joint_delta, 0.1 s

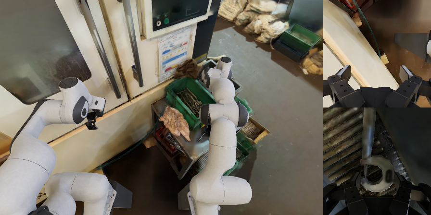R joints -2 58 -15 -65 10 125 -67, 763 -484 67, 4 -10 -99, 11 -99 10, 58. L joints -1 -41 1 -154 0 113 45, 331 304 314, 2 -1 -100, -100 0 -2, 85. Camera -84 -48 1138, 53 0 -85, 2 -100 1

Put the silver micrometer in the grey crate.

R491497523516514485469460
